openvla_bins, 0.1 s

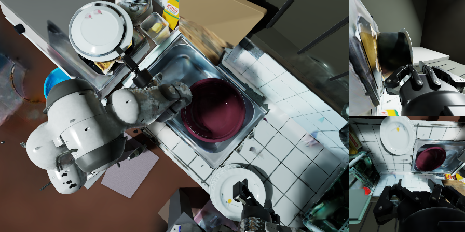R 252 233 673, 34 -27 90, -74 -67 7, 89. L -217 -255 853, -62 -72 -32, 26 19 -95, 31. Camera 1082, 0 -11 -99

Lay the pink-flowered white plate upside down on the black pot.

128 128 128 128 128 128 255 128 128 128 128 128 128 90
